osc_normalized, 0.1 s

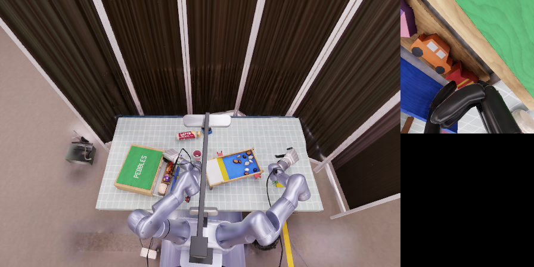R 504 -493 104, 71 44 -55, 52 -85 0, 89, tips -38 77 129, -48 151 137, -43 80 79, -55 82 65, -70 76 55. L 456 215 37, 16 -16 -97, 79 62 3, 31, tips 26 92 113, 51 114 137, 44 69 83, 55 73 67, 70 70 57. Camera -106 -2 1348, 51 3 -86, 4 -100 -1

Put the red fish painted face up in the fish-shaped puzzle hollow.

[0.000, 0.000, 0.000, 0.000, 0.000, 0.000, -0.87, 0.000, 0.000, 0.000, 0.000, 0.000, 0.000, 0.000, 0.000, 0.000, 0.000, 0.000, 0.000, 0.000, 0.000, 0.000, 0.000, 0.000, 0.000, 0.000, 0.000, 0.000, 1.00, 0.000, 0.000, 0.000, 0.000, 0.000, 0.000, 0.000, 0.000, 0.000, 0.000, 0.000, 0.000, 0.000, 0.000, 0.000]
